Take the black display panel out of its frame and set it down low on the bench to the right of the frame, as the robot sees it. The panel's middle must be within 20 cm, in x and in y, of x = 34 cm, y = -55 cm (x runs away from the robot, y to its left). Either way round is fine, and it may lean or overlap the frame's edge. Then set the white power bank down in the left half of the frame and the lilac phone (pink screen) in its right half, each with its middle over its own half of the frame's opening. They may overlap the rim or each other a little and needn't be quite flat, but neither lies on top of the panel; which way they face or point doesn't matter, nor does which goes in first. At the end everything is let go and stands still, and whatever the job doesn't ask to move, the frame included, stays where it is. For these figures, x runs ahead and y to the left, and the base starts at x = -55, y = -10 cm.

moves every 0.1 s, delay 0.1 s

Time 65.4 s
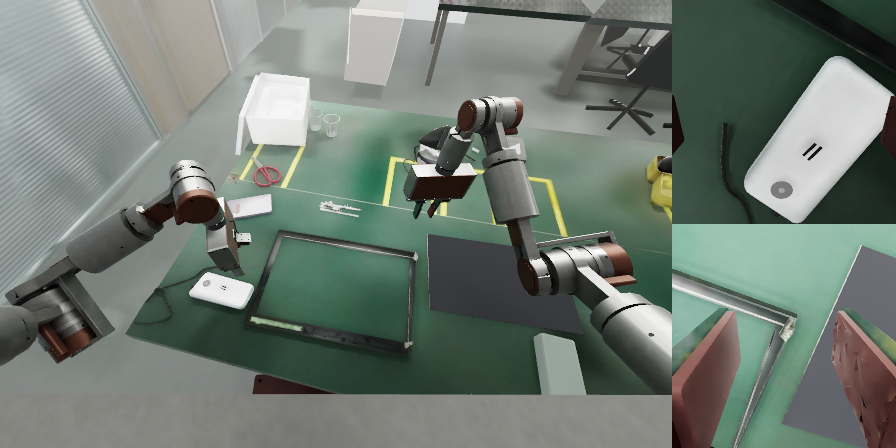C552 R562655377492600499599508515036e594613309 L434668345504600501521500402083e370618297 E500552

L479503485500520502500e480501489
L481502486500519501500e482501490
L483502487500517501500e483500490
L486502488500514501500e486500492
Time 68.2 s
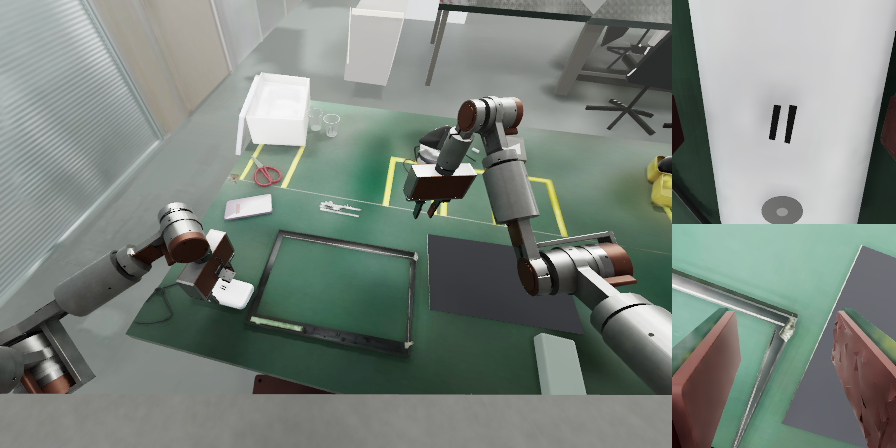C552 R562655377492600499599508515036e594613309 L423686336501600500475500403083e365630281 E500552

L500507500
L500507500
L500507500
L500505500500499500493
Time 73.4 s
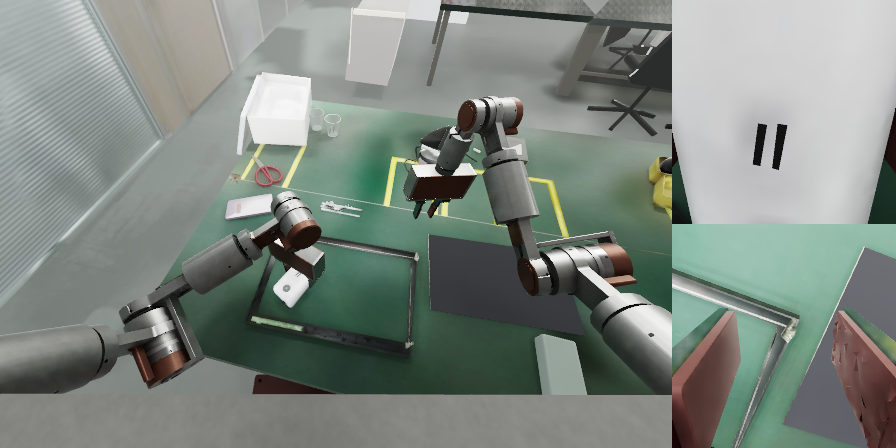C552 R562655377492600499599508515036e594613309 L476686344500600500584499445076e415629294 E500552

L500503500
L500503500
L500502500
L500502500
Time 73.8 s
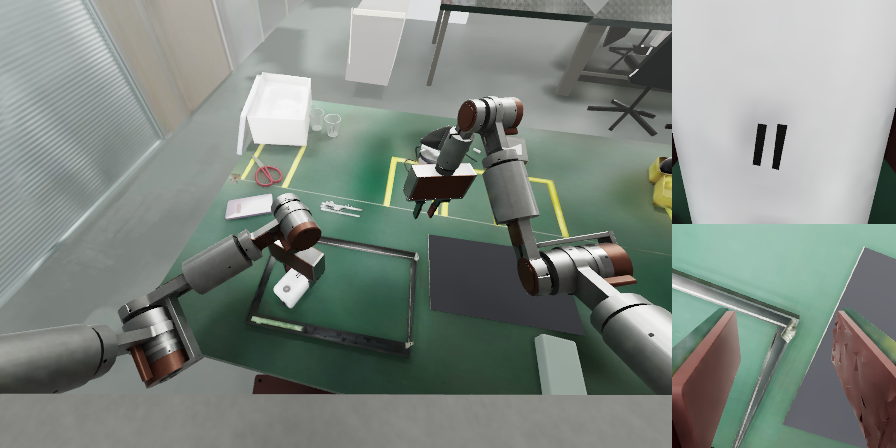C552 R562655377492600499599508515036e594613309 L476687344500600500584499445076e415629294 E500552

L500503500
L500503500
L499503500
L499503500
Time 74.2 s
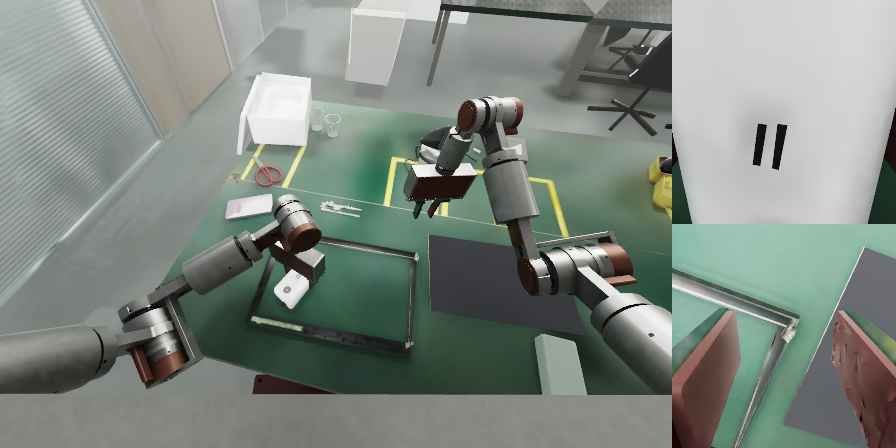C552 R562655377492600499599508515036e594613309 L476688344501600499584499445076e415629293 E500552

L500502500
L500502500
L500503500
L500503500
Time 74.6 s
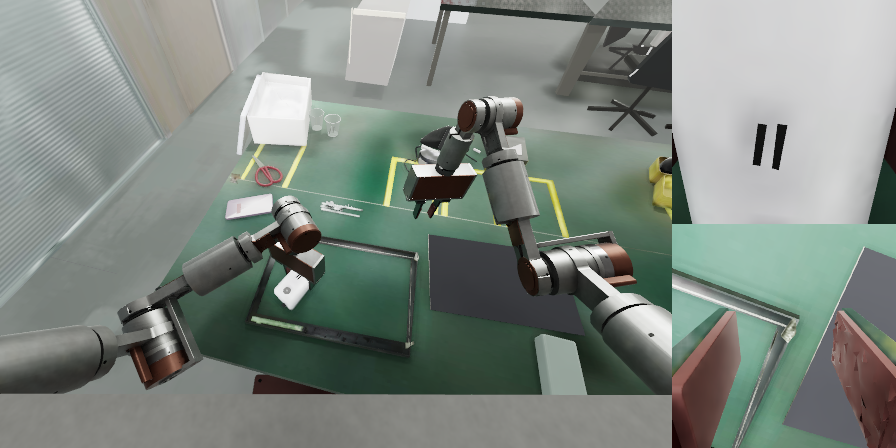C552 R562655377492600499599508515036e594613309 L476689344501600499584499446076e414629293 E500552

hold
hold
hold
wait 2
L500501500500500500514
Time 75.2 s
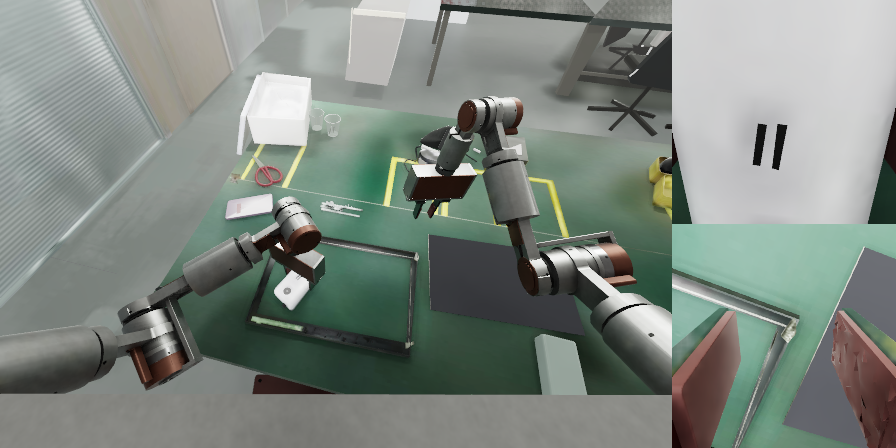C552 R562655377492600499599508515036e594613309 L476690344501600499584499446076e414629293 E500552

L500501500500500500508
hold
hold
hold
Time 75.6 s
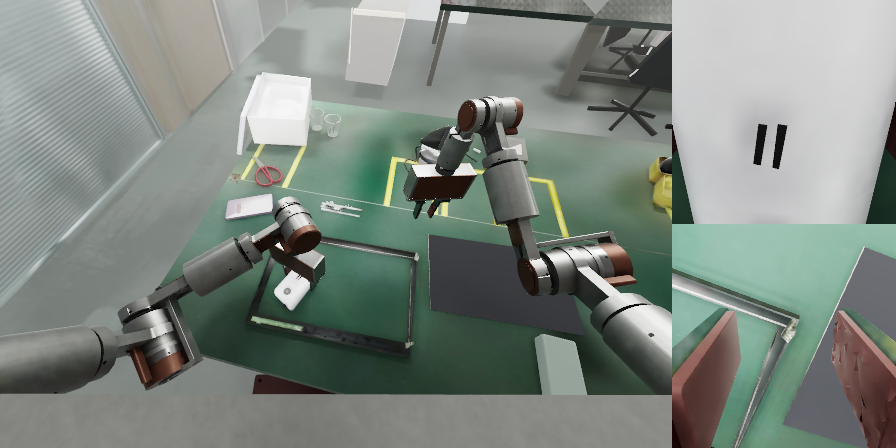C552 R562655377492600499599508515036e594613309 L476690344501600499584499446083e415629294 E500552

hold
L499488501
L500475501
L500463500500500500460
L500455500500500500460
L501453501500500500469
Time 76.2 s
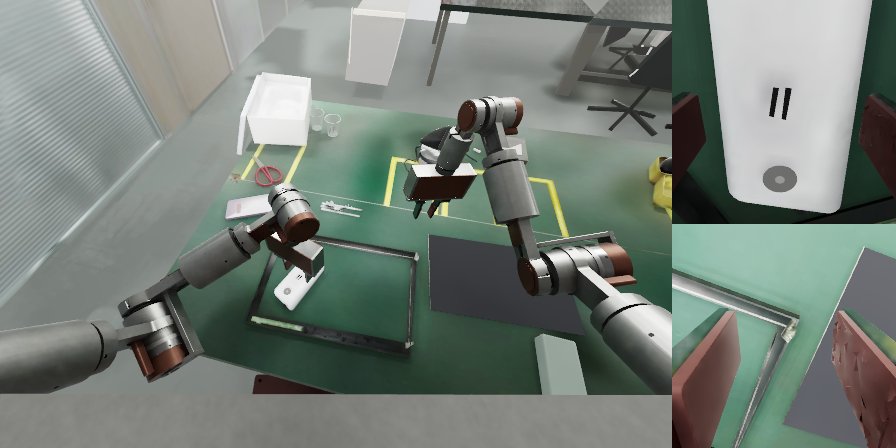C552 R562655377492600499599508515036e594613309 L475677344500600500584500445056e415626296 E500552

L501452501500500500486
L501452500500500500494e502479519
L500452500e500476521
L500472501
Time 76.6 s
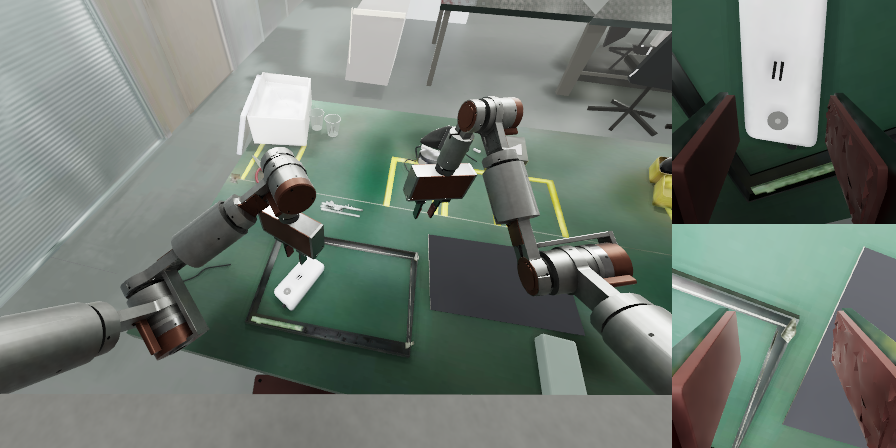C552 R562655377492600499599508515036e594613309 L476656344500600499584499445035e418619303 E500552

L501494501
hold
hold
hold
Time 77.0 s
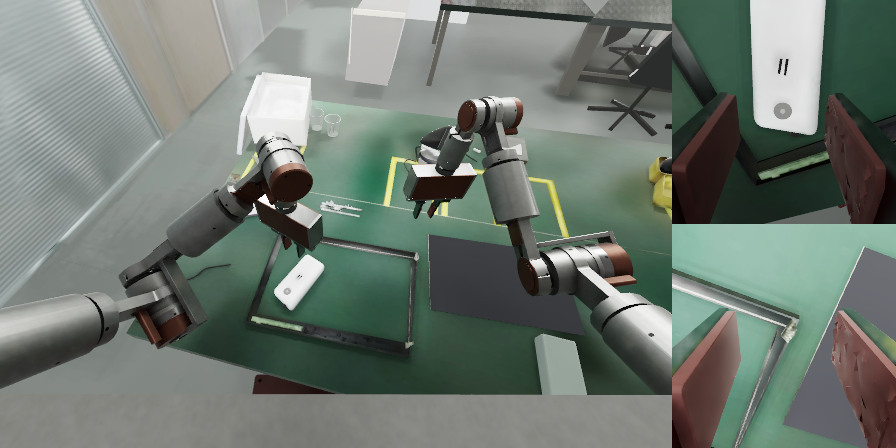C552 R562655377492600499599508515036e594613309 L476651345500600500584500445035e417616306 E500552

B501506501
B502511502
B504516502
B505519502
B505519502
B506519503
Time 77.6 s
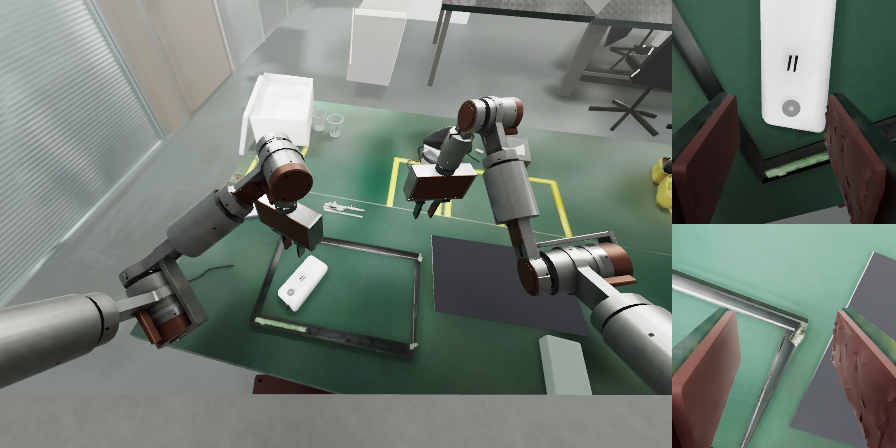C552 R562655377492600499599508515036e594613309 L476652345500600500584500445035e418616305 E500552

B506519503
B506519503
B506519503
B507519503
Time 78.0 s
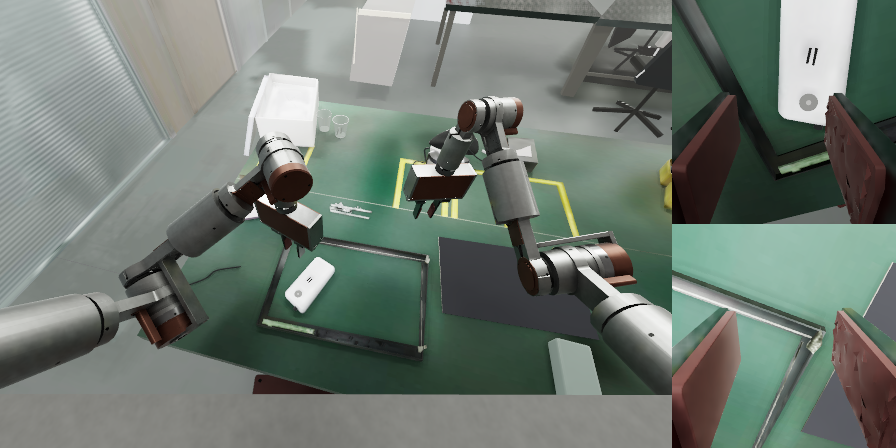C552 R562655377492600499599508515036e594613309 L476651345500600500584500445035e418616305 E500552

B507519503
B507519503
B507519503
B508519503
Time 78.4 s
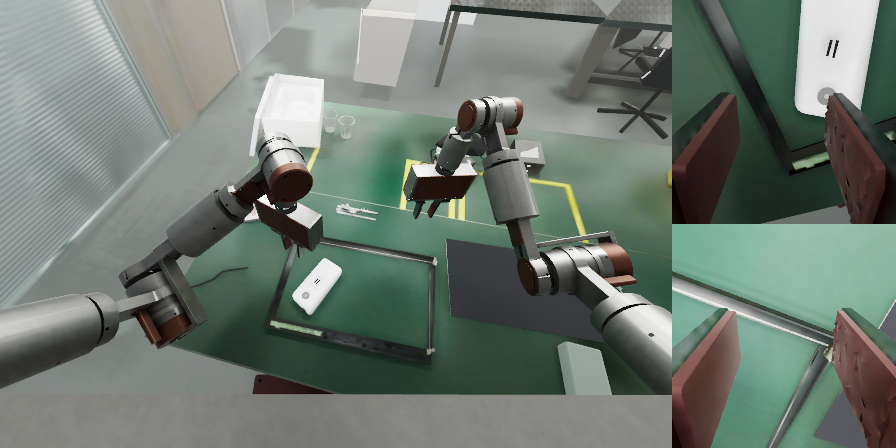C552 R562655377492600499599508515036e594613309 L476652345500600500584500445035e418616305 E500552

B508519503
B508519503
B508519503
B508519503
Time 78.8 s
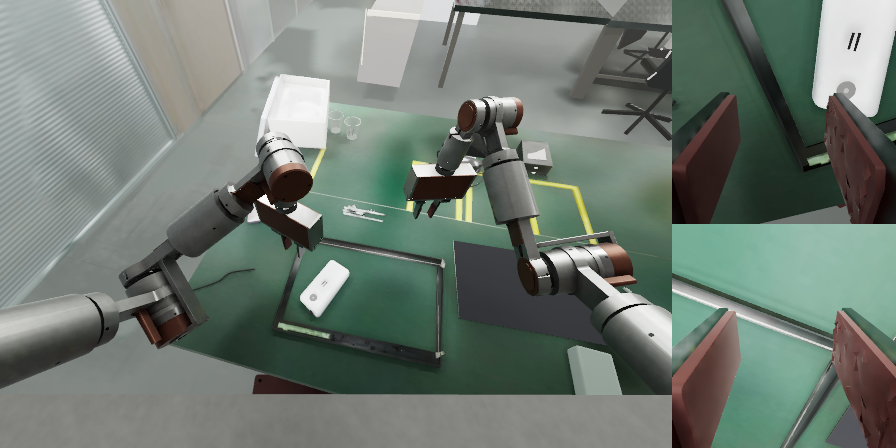C552 R562655377492600499599508515036e594613309 L476652345500600500584500445035e418616305 E500552

B508519502
B507519503
B507519503
B507519503
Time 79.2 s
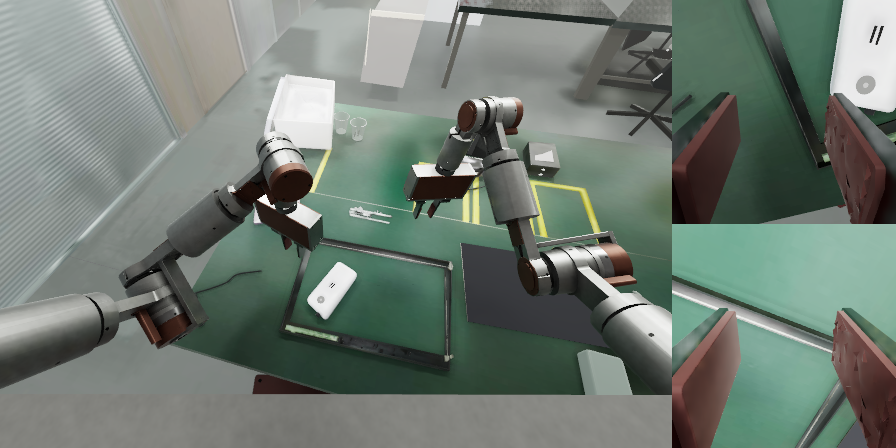C552 R562655377492600499599508515036e594613309 L476652345500600500584500445035e418616305 E500552

B508519503
B508519503
B508519503
B508519503
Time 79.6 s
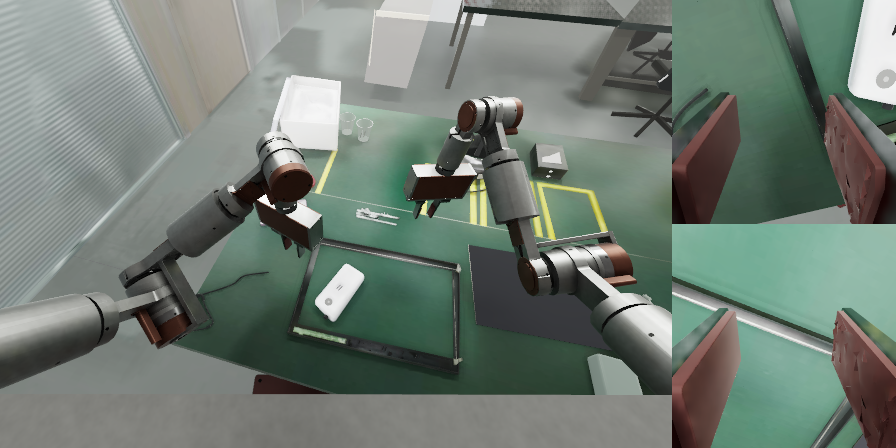C552 R562655377492600499599508515036e594613309 L476652345500600500584500445035e418616305 E500552

B507519503
B507519503
B508519503
B508519503
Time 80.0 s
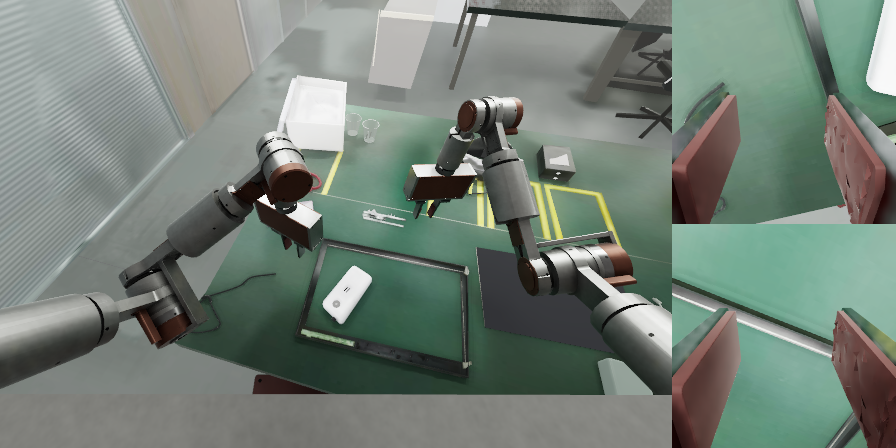C552 R562655377492600499599508515036e594613309 L476652345500600500584500445035e418616305 E500552

B508519503
B508519503
B507519503
B507519502
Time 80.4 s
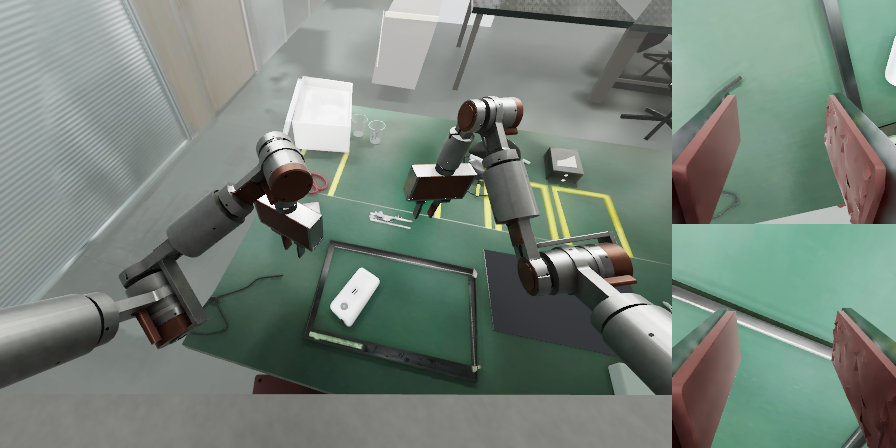C552 R562655377492600499599508515036e594613309 L476652345500600500584500445035e418616305 E500552

B507519502
B508519503
B508519503
B508519503
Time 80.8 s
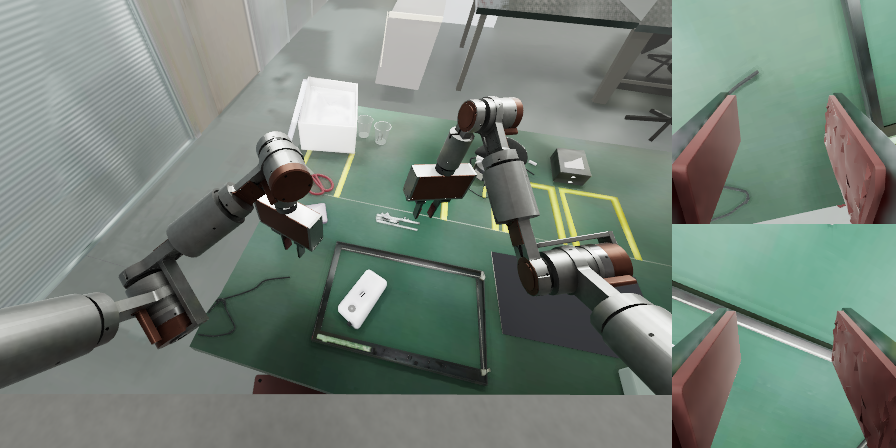C552 R562655377492600499599508515036e594613309 L476652345500600500584500445035e418616305 E500552

B508519503
B508519503
B507518503
B507518503
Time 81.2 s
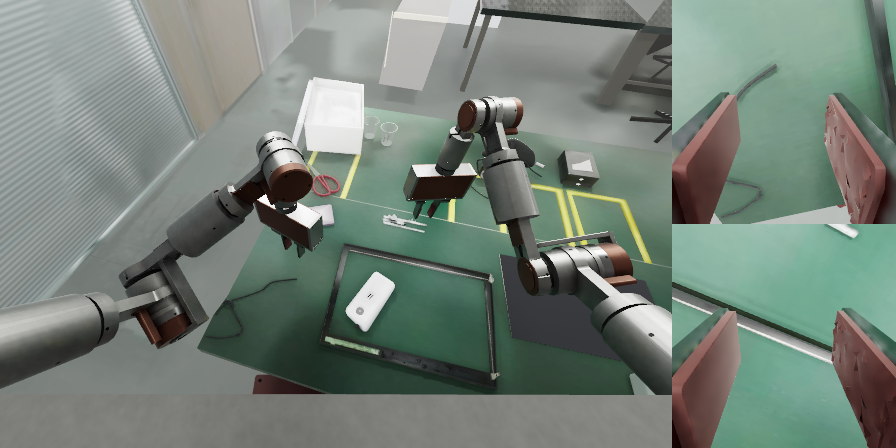C552 R562655377492600499599508515036e594613309 L476652345500600500584500445035e418616305 E500552

B507518503
B508519503
B508519503
B508519503
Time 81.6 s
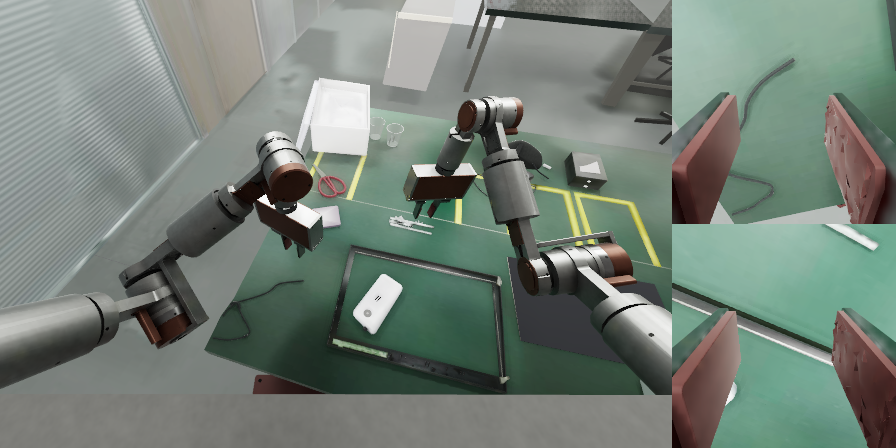C552 R562655377492600499599508515036e594613309 L476652345500600500584500445035e418616305 E500552

B508519503
B508519503
B507519503
B507519503
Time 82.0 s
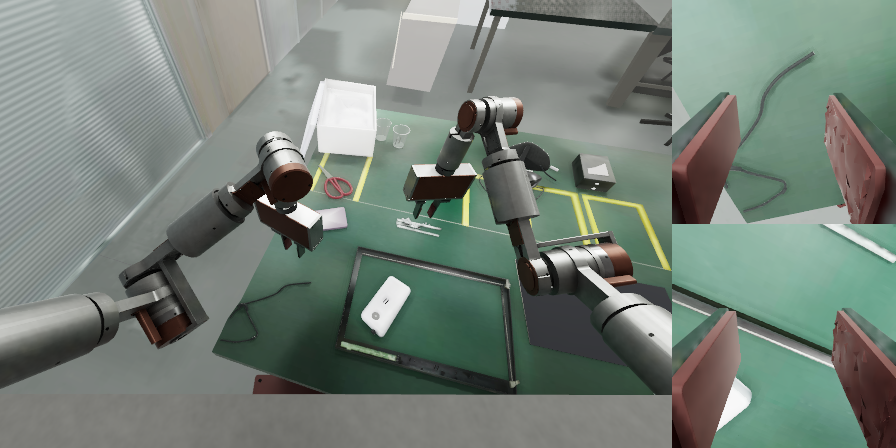C552 R562655377492600499599508515036e594613309 L476652345500600500584500445035e418616305 E500552

B507519503
B507519502
B507519503
B507519503
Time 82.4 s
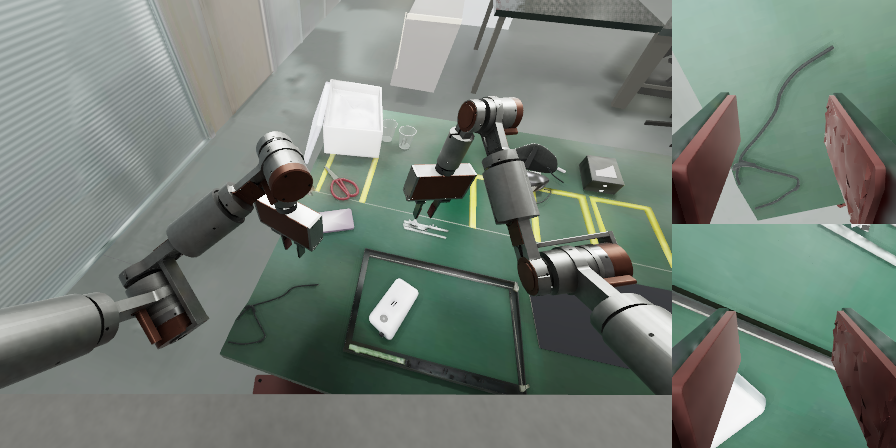C552 R562655377492600499599508515036e594613309 L476652345500600500584500445035e418616305 E500552

B507519503
B507519503
B507519503
B507519503
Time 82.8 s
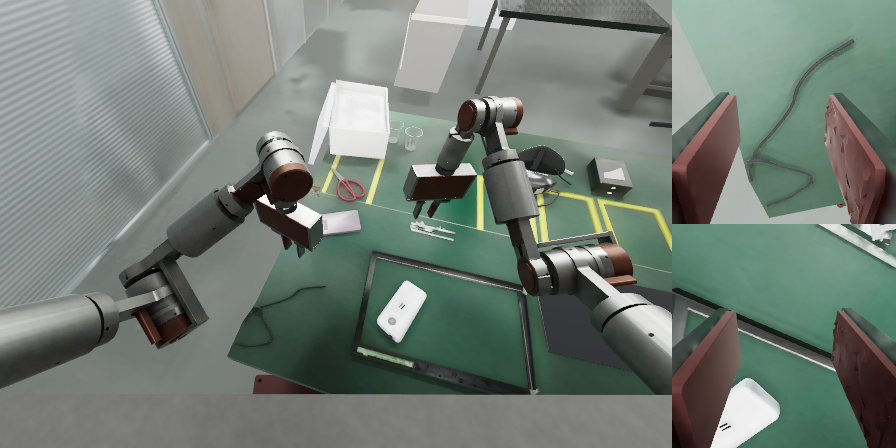C552 R562655377492600499599508515036e594613309 L476652345500600500584500445035e418616305 E500552

B507519503
B507519503
B507519503
B507519503
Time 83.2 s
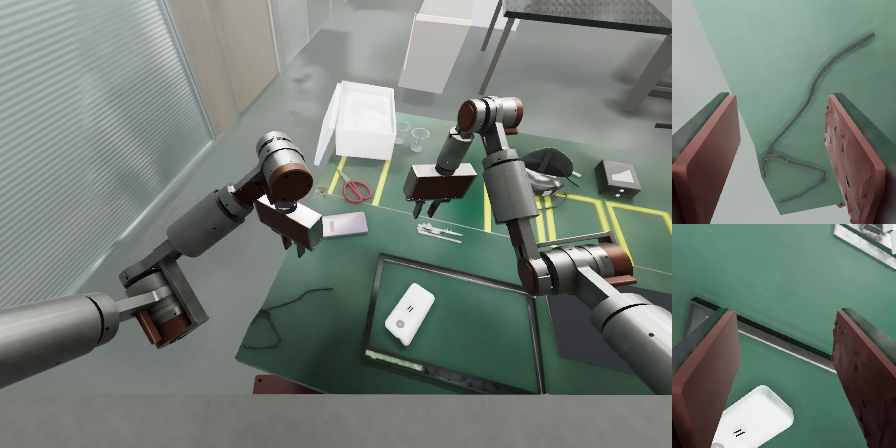C552 R562655377492600499599508515036e594613309 L476652345500600500584500445035e418616305 E500552

B507519503
B507519503
B507519503
B506519502
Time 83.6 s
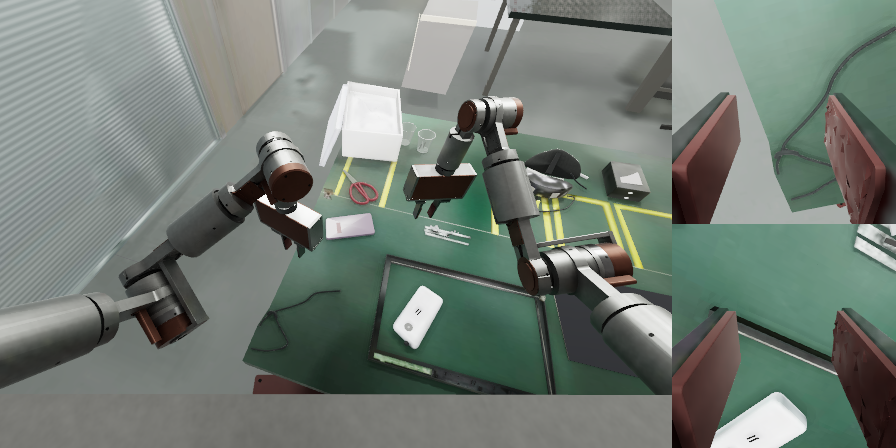C552 R562655377492600499599508515036e594613309 L476652345500600500584500445035e418616305 E500552

B506519503
B506519503
B505515502
B503510501
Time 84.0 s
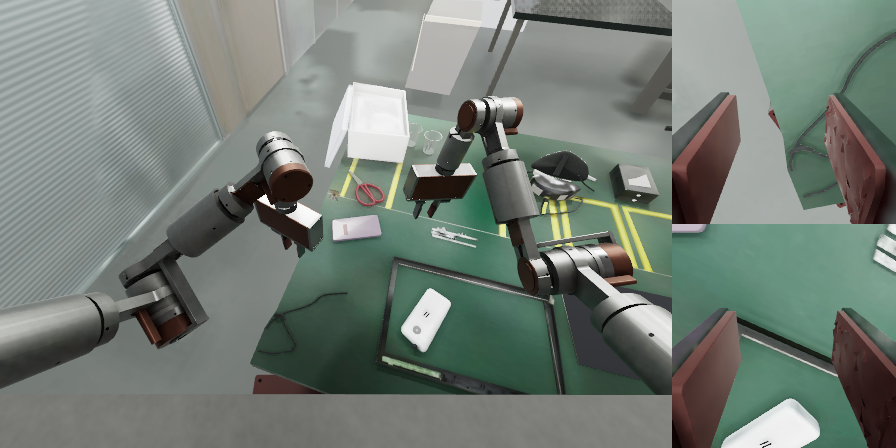C552 R562655377492600499599508515036e595613308 L476652345500600500584500445035e418616305 E500552

B501506501
hold
hold
hold
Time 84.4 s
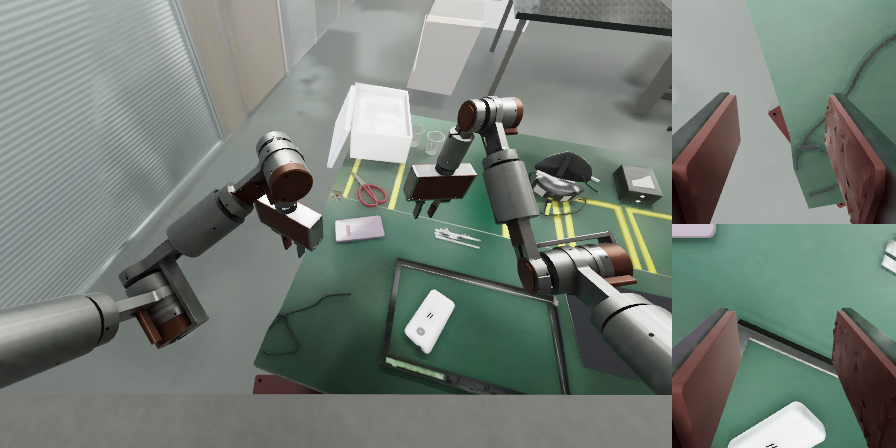C552 R562655377492600499599508515036e594613308 L476652345500600500584500445035e418616305 E500552

hold
R497504502500500502500e500502499
R489513507502498506500e499505496
R479523514505496511500e497510492
R471530519507495514500e496513489
R467533521508496516500e495515487
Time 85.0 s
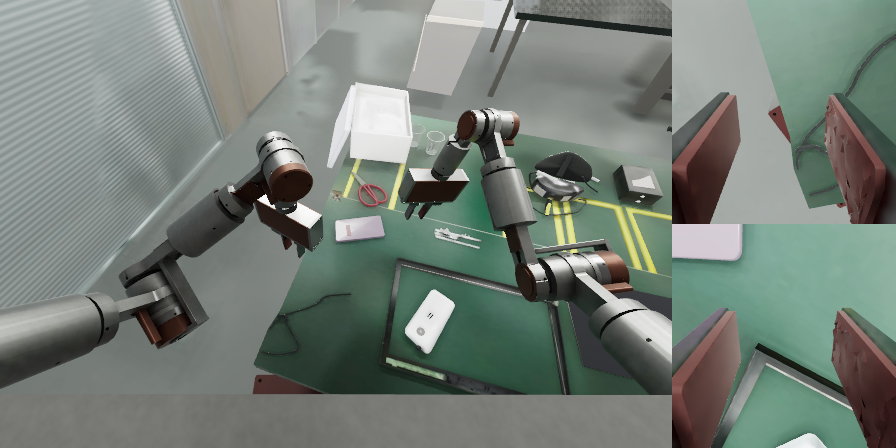C552 R556661381480598503596519520036e594616306 L476652345500600500584500445035e418616305 E500552

R468533521509498517500e495516485
R472531520509500516500e496516485
R478527518508502514500e496513487
R485520514506503510500e496510490
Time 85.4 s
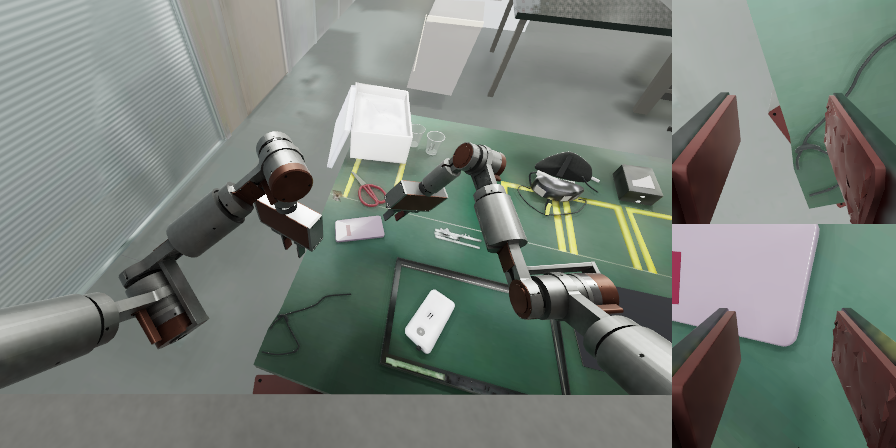C552 R543675391457589516589538527036e592622301 L476652345500600500584500445035e418616305 E500552

R492512507503502505500e498506494
R497504502e500503498
hold
hold
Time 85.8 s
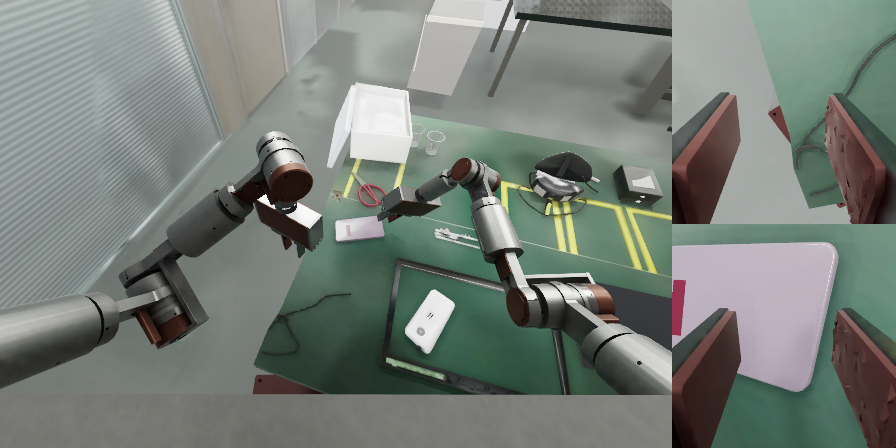C552 R540679394451585520586543527036e591624298 L476652345500600500584500445035e418616305 E500552

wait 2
L502503502500499499500e499502499
L508507507501496497500e499503498
L515513514502492494500e499503498
L521519521503489491500e498505497
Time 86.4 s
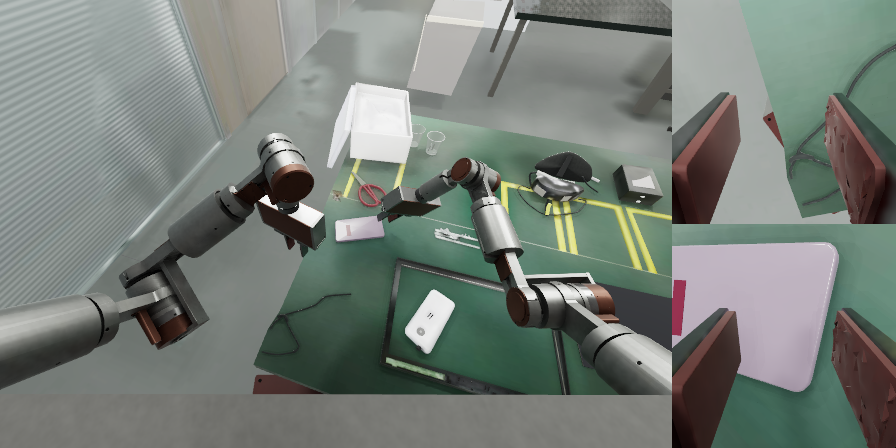C552 R540679394451585520586543527036e591624298 L479654347504600501586497449035e418616305 E500552

L525522528504487489500e498506496
L526524533504485488500e499506495
L525525536505484487500e499506495
L524526538505484487500e498507495
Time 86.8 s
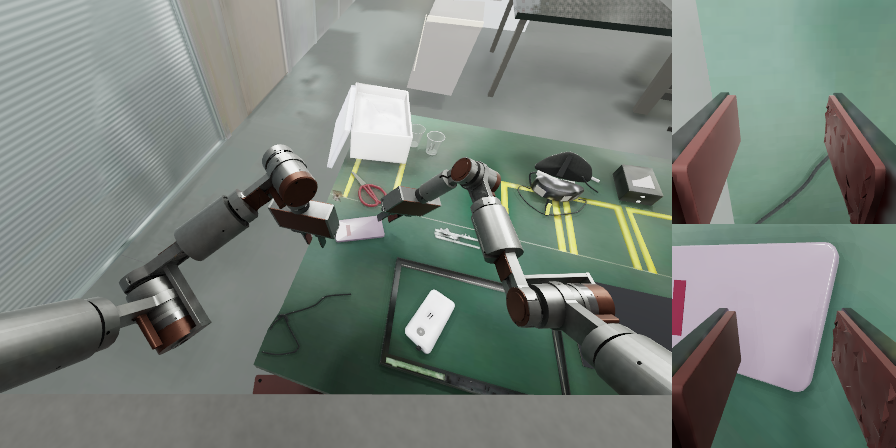C552 R540679393451585520586543527036e591624298 L492664362523597511594482471035e417619303 E500552

L521525539505485487500e499506495
L517522538506485487500e498507495
L513520535505486488500e498506495
L509518531504489490500e499505496
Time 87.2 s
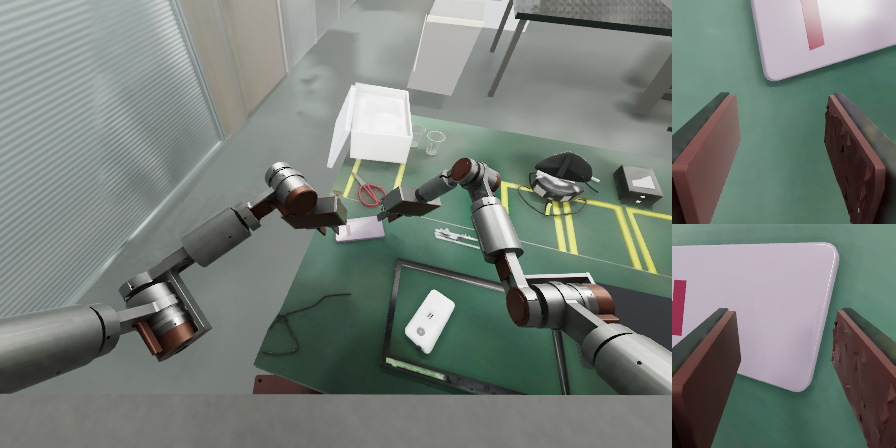C552 R540679393451585520586543527036e591624298 L499674379537590526593465490035e417621301 E500552

L506514525504491492500e500504496
L503510518503493494500e499504497
L501506510502496496500e499503498
L500502503e500501499
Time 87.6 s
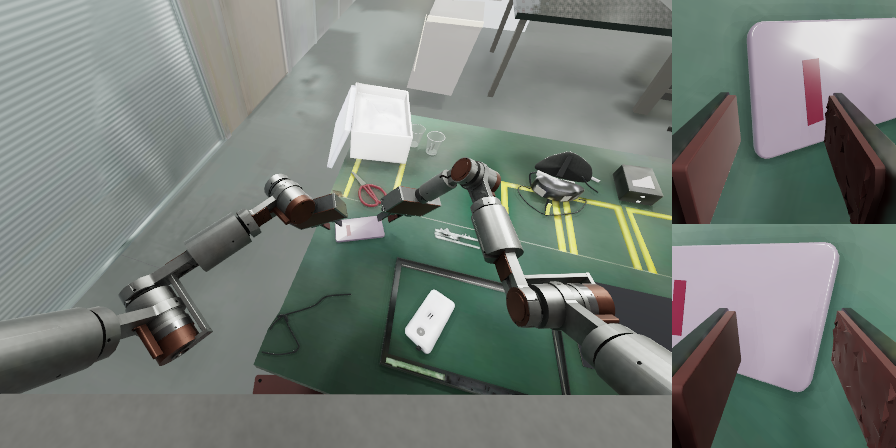C552 R540679393451585520586543527036e591624298 L501678387541585533590457498035e416622300 E500552

hold
hold
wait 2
R499504501 L501503502
R499506502 L502506503
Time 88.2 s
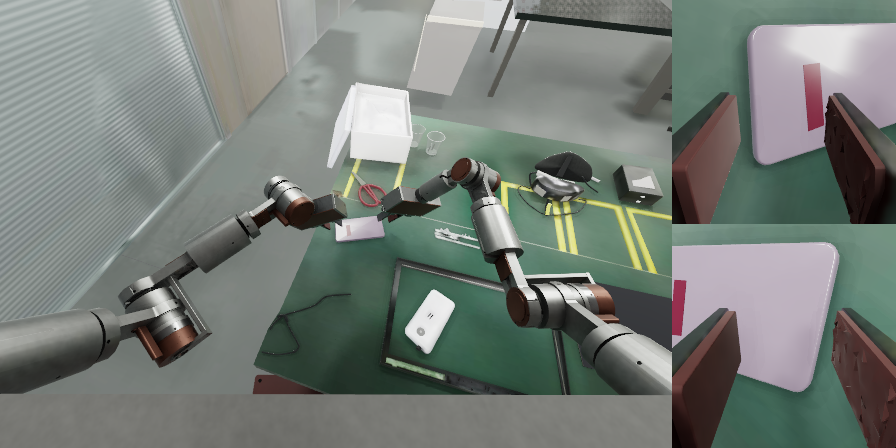C552 R540679394451585520586543527036e591624298 L501679387542584534590456499035e416623299 E500552

R499506502 L503506502
R499506501 L503506502e496493508
R499505501500499501500 L502505502500499500500e494491510
R499504501 L500504503
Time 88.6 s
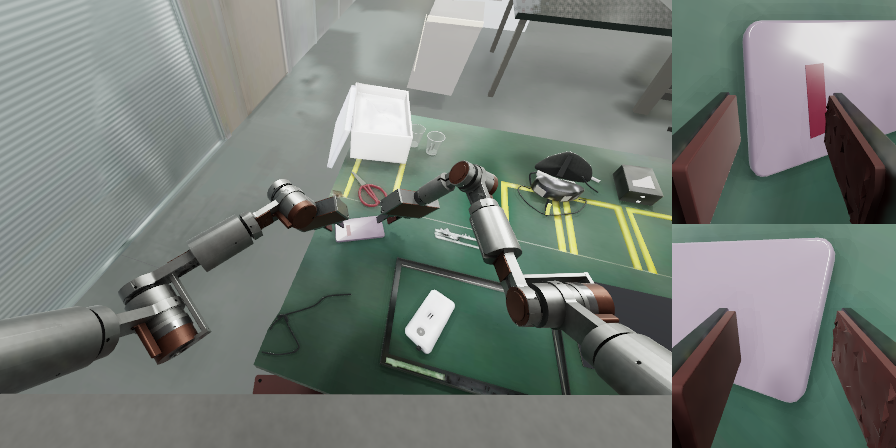C552 R539683394451585520586543527036e591624298 L502682388542584534590456500035e416621301 E500552

R499503501 L501503502
R499503501 L501503501
R499504501 L501504501
R499504501 L501504501e499495505
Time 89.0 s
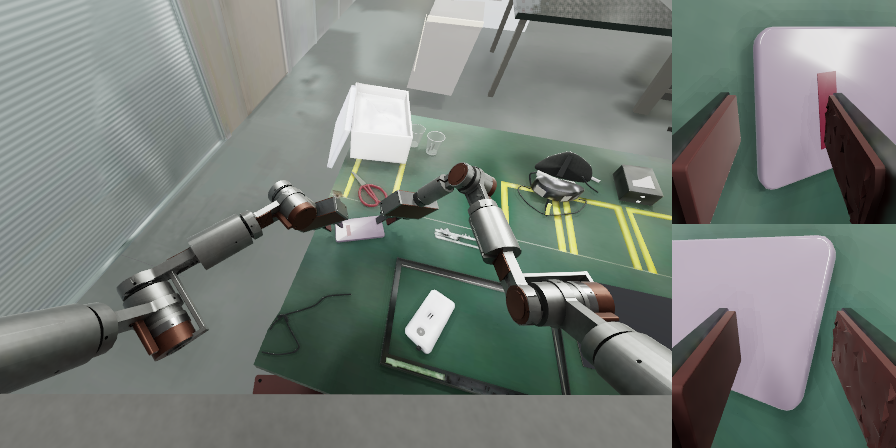C552 R539684394451585520586544527036e591623299 L502684389541584534590456500035e415620302 E500552

R499503500 L502503501e498495505
R500502500 L501502502
R500503500 L501502501
R499502501500499500500 L501502501
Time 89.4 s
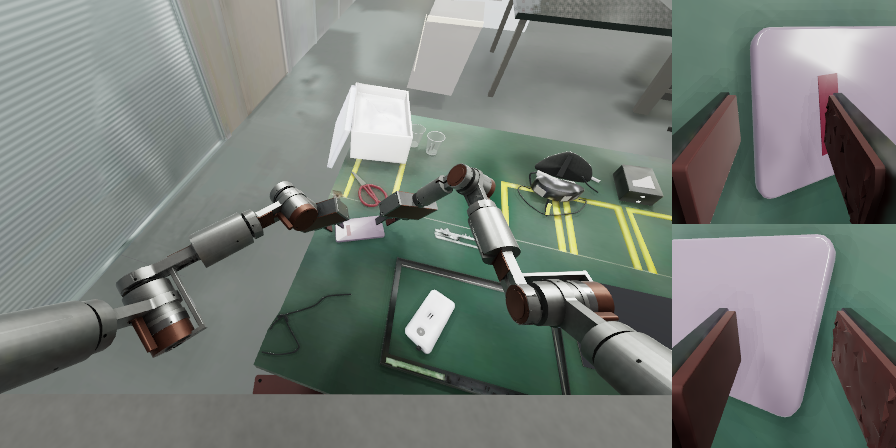C552 R539685395451585520586544527036e591623299 L502685389541584534590456500035e415619303 E500552

R499502501 L501502501
R499502501 L500502501
R500503500 L500502501
R500502500 L501502501500499500500
